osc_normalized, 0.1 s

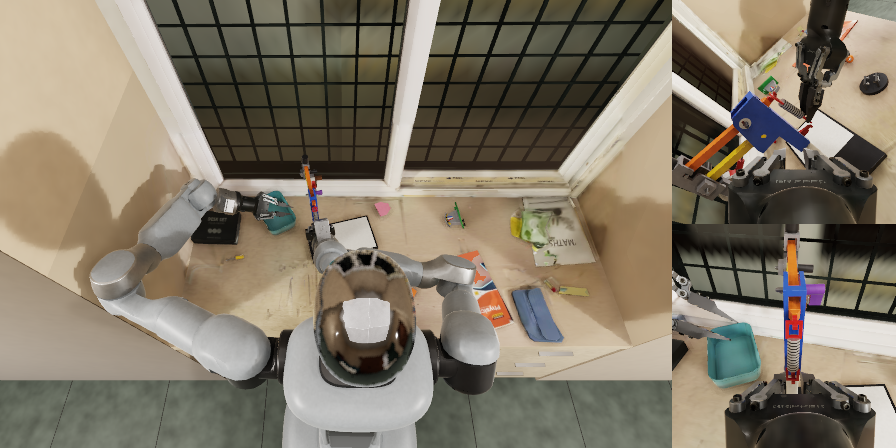R 502 115 203, 76 18 -63, 22 -98 -1, 16. L 528 203 240, 15 -85 -50, -76 23 -61, 22. Camera -151 26 1309, 50 2 -86, 0 -100 -2

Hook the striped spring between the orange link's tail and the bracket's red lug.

[0.002, -0.003, -0.009, -0.005, 0.005, -0.001, 1.00, 0.000, 0.000, 0.000, 0.000, 0.000, 0.000, 0.56]
